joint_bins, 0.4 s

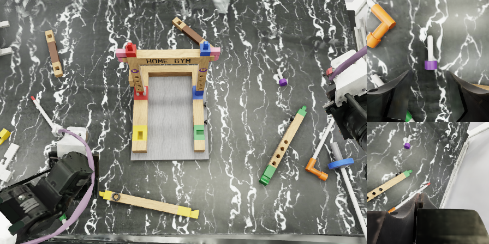R joints -5 61 55 -30 -10 -39, 323 -330 236, 82 9 -57, 40 -81 44, 0. L joints -40 60 23 -24 -22 -35, 189 201 37, 58 0 -81, 0 -100 0, 48. Camera 61 -27 803, 34 0 -94, 4 -100 2

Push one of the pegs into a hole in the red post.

128 128 128 128 128 128 0 130 135 122 144 129 130 138
